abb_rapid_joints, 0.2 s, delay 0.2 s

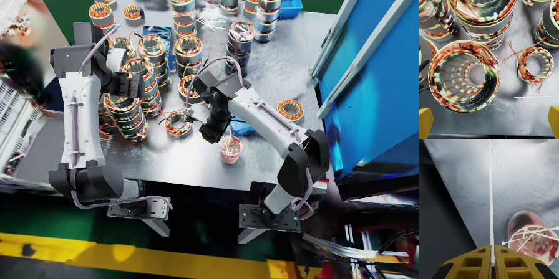R joints 43 92 86 -78 -9 -23, 204 -2 197, -3 19 -98, 92 -38 -10, 1. L joints 12 77 97 -83 6 10, 278 273 318, 47 1 -88, 1 -100 -1, 94. Camera -177 -14 878, 48 2 -88, 8 -100 2
T_ROB_R: MoveAbsJ [43.4,91.7,86.5,-78.4,-8.6,-22.6], vmax, fine, tool0;
T_ROB_R: g_MoveTo 0.8;
T_ROB_L: MoveAbsJ [11.8,77.0,96.9,-82.6,5.6,10.4], vmax, fine, tool0;
T_ROB_L: g_MoveTo 94.0;

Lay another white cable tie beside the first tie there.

T_ROB_R: MoveAbsJ [47.4,99.6,82.8,-64.7,-11.6,-32.1], vmax, fine, tool0;
T_ROB_R: g_MoveTo 0.0;
